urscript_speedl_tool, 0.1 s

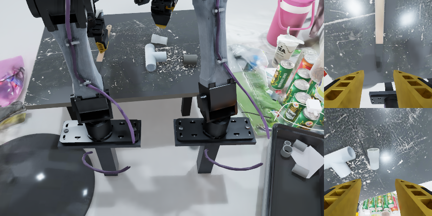R 14 497 797, -1 100 3, 26 -3 97, 56. L -206 502 649, 0 100 2, 100 0 -4, 49. Camera 586, 1 77 64, 100 -1 0

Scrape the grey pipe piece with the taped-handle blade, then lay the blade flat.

speedl(in_tool([0.004, 0.002, 0.000, 0.00, 0.04, 0.01]), a=5) # right
rq_move(105) # right
speedl(in_tool([0.000, 0.000, 0.000, 0.03, 0.03, 0.00]), a=5) # left
rq_move(124) # left
